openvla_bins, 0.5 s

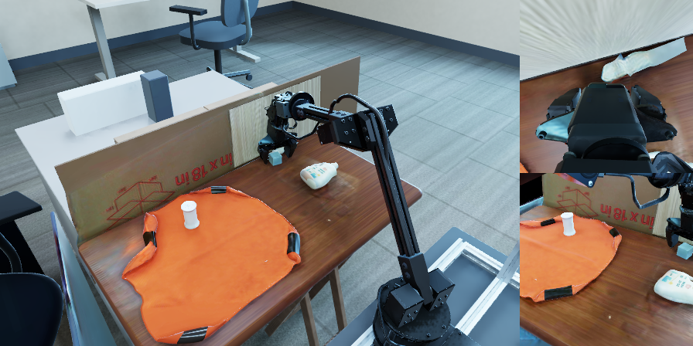R 39 -43 888, -7 67 74, 91 -27 33, 56. Camera 521, -1 -80 -60

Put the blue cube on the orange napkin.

129 126 128 131 128 129 0
